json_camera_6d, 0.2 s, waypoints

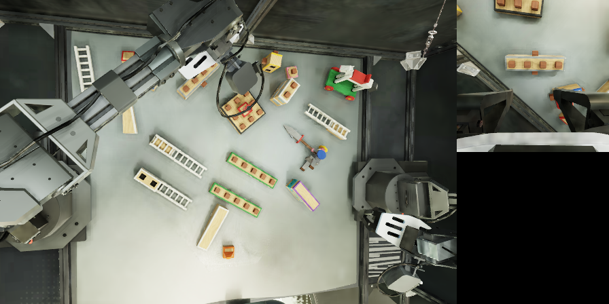R 333 152 617, -25 -2 97, 91 34 25, 34. L -66 -211 579, -24 -3 97, -67 72 -14, 54. Camera 711, 24 3 -97
{"right": {"position": [0.333, 0.152, 0.617], "rotation": [0.334, -0.940, 0.068, 0.908, 0.341, 0.245], "gripper": 0.034}, "left": {"position": [-0.066, -0.211, 0.579], "rotation": [0.699, 0.688, 0.194, -0.674, 0.725, -0.140], "gripper": 0.054}}

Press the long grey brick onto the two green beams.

{"right": {"position": [0.333, 0.152, 0.617], "rotation": [0.334, -0.940, 0.068, 0.908, 0.340, 0.245], "gripper": 0.035}, "left": {"position": [-0.079, -0.217, 0.581], "rotation": [0.691, 0.697, 0.190, -0.683, 0.716, -0.145], "gripper": 0.054}}
